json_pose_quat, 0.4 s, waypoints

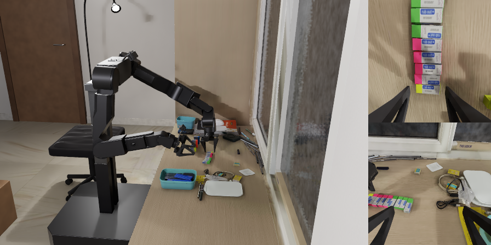R 446 -236 105, 94 -1 -34, 0 -100 3, 99. L 531 -58 22, 8 -19 -98, -99 13 -10, 50. Camera 545 -1772 813, -9 94 -34, 100 9 0
{"right": {"position": [0.446, -0.236, 0.105], "rotation": [0.013, 0.818, 0.010, 0.575], "gripper": 0.099}, "left": {"position": [0.531, -0.058, 0.022], "rotation": [0.036, 0.653, -0.750, 0.099], "gripper": 0.050}}

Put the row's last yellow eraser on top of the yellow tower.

{"left": {"position": [0.531, -0.057, 0.015], "rotation": [0.033, 0.652, -0.751, 0.097], "gripper": 0.049}}
